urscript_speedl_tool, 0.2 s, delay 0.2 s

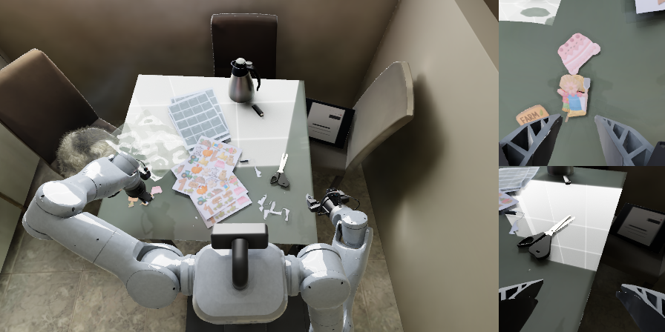R 274 1094 484, -25 60 76, 96 3 28, 79. L -426 1141 485, 0 100 0, 83 0 -56, 33. Camera 1183, 0 87 49, 100 0 0

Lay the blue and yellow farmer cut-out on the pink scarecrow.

speedl(in_tool([0.000, 0.000, 0.000, 0.00, 0.00, 0.00]), a=5) # right
rq_move(0) # right
speedl(in_tool([-0.009, 0.001, -0.037, -0.01, 0.00, 0.00]), a=5) # left
rq_move(0) # left
